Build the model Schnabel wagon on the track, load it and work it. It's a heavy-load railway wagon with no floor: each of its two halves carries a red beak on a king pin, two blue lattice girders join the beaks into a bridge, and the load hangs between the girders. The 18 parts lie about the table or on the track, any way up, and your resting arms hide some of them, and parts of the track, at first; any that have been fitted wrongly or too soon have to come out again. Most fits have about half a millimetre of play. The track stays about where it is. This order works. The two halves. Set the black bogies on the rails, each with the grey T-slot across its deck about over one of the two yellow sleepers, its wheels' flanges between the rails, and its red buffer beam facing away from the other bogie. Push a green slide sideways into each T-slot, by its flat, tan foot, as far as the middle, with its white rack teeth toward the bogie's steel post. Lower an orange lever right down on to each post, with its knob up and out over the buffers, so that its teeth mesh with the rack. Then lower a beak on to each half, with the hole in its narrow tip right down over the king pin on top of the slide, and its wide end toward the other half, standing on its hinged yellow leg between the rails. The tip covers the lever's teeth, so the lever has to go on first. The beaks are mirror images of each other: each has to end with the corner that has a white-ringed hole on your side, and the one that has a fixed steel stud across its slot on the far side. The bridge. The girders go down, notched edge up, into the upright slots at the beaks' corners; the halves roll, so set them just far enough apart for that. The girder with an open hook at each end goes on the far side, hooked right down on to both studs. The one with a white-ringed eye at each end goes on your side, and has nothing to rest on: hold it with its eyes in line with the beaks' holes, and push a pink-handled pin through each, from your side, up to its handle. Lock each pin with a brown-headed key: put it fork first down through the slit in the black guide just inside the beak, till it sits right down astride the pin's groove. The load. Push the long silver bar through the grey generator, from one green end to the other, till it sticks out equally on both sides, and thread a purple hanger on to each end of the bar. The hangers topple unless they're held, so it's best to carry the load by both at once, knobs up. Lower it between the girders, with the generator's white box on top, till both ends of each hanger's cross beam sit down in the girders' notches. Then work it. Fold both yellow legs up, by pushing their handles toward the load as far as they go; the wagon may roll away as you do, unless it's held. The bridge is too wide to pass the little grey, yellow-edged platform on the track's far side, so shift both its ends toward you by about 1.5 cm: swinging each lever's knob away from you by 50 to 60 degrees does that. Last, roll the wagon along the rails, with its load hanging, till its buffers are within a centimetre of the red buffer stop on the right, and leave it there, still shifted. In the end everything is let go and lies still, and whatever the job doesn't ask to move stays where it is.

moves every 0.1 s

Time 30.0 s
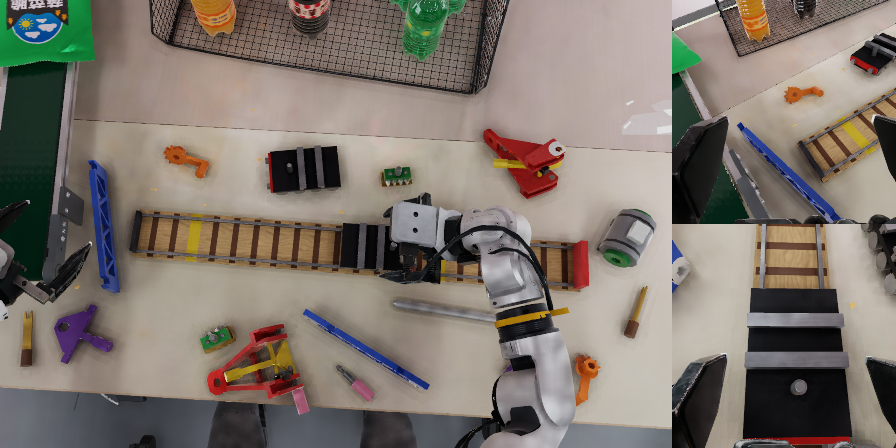C575 R515704298429571505507500600080e555671248 L420668296545539581584514447082e412667219

R500497501
R500498501
R500498501
hold
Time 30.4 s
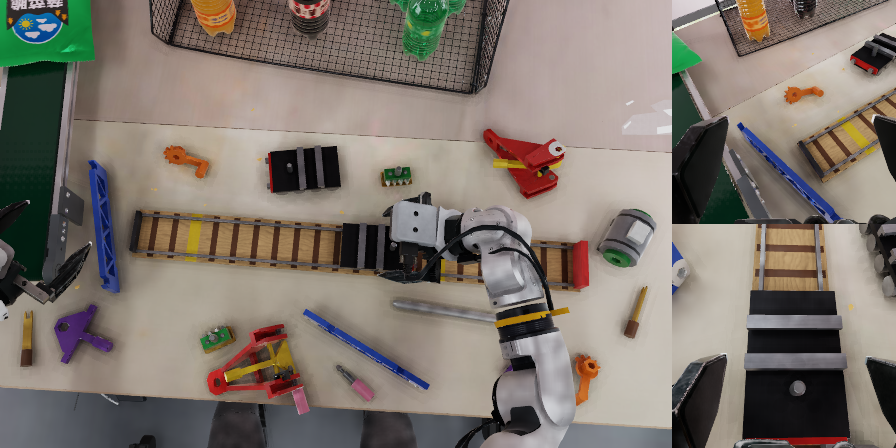C575 R515704298429570505507500600080e555671248 L420668296545539581584514447082e412667220

hold
hold
hold
L510505504498497500470
L520509507496494500470
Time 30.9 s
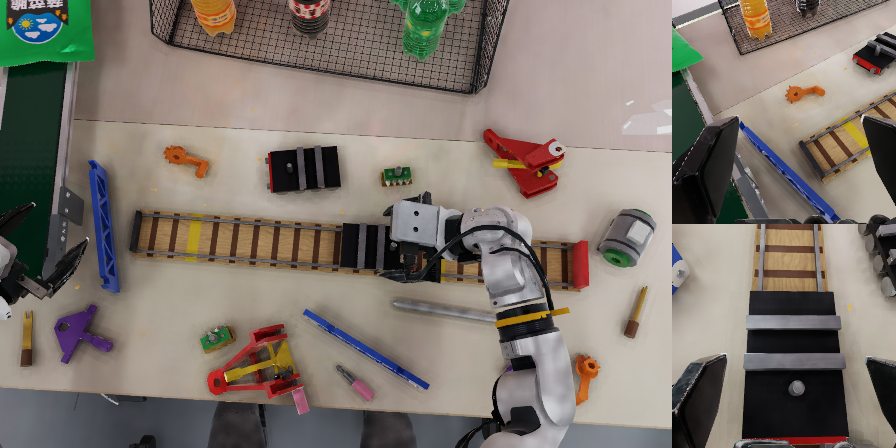C575 R515703298429570506508500600080e555671248 L421669297543540581585514449061e413668221

L535514511494491499483
L543517512493489498500
L554522513490486498500
L561525513487484499500
